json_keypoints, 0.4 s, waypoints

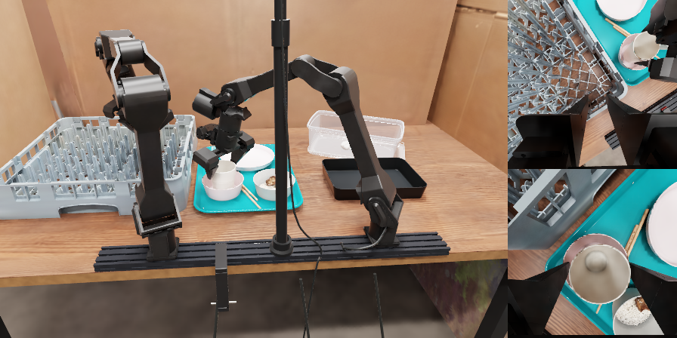R 259 116 81, 19 18 -97, 71 -71 1, 86. L 240 302 196, 21 -15 -97, -58 -81 0, 27. Camera -611 104 556, 87 -8 -48, -9 -100 0
{"right": {"points": [236.6, 94.2, 197.0, 221.8, 153.4, 80.9, 296.7, 78.4, 81.5]}, "left": {"points": [214.9, 320.7, 312.3, 226.7, 283.1, 196.5, 254.1, 321.5, 196.4]}}

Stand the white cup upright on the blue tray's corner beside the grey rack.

{"right": {"points": [236.1, 94.6, 197.3, 225.5, 149.7, 81.2, 291.9, 82.9, 81.7]}, "left": {"points": [214.9, 320.7, 312.3, 226.5, 283.0, 196.5, 254.3, 321.7, 196.5]}}
